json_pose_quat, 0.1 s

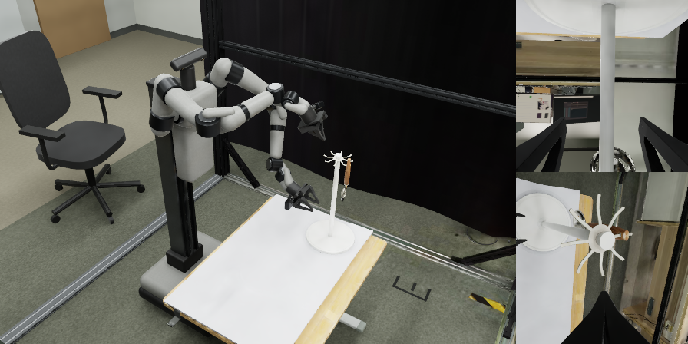R 533 118 506, 52 24 -82, 83 10 55, 0. L 505 148 149, 90 4 -44, -5 100 -1, 59. Camera 1169 -1289 1393, -45 69 -56, 83 55 0
{"right": {"position": [0.533, 0.118, 0.506], "rotation": [0.127, 0.615, 0.731, 0.268], "gripper": 0.000}, "left": {"position": [0.505, 0.148, 0.149], "rotation": [0.528, -0.026, 0.849, 0.010], "gripper": 0.059}}

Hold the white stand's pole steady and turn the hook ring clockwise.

{"right": {"position": [0.533, 0.118, 0.508], "rotation": [0.123, 0.617, 0.730, 0.268]}, "left": {"position": [0.504, 0.152, 0.150], "rotation": [0.531, -0.029, 0.847, 0.017], "gripper": 0.060}}
